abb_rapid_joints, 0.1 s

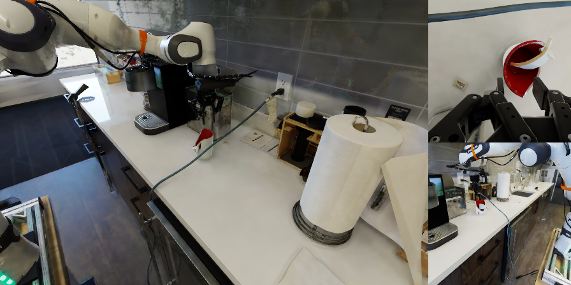R joints -138 -44 126 -79 28 106 -86, 702 23 359, -5 -14 -99, -95 30 1, 40. Camera 244 -578 749, 53 65 -55, 77 -63 0
MoveAbsJ [-138.0,-44.3,125.6,-78.8,28.2,106.2,-85.6], vmax, fine, tool0;
g_MoveTo 40.3;

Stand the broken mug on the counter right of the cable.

MoveAbsJ [-141.8,-47.2,126.9,-71.2,28.2,99.9,-85.8], vmax, fine, tool0;
g_MoveTo 40.0;
